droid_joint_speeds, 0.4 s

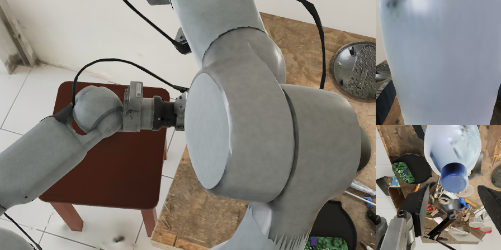R joints -102 -89 58 76 55 -34 -81, 510 -162 342, -1 -42 -91, 100 1 -2, 55. L joints 36 -76 7 -85 -22 11 42, 517 -182 187, 27 -95 -13, -96 -28 1, 92. Camera 62 -187 1112, 40 11 -91, 27 -96 0

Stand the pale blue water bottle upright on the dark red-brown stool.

[0.22, 0.08, 0.04, 0.02, -0.15, 0.43, -0.11, 0.44, -0.10, 0.09, 0.06, -0.15, -0.14, 0.14, -0.11, 0.49]
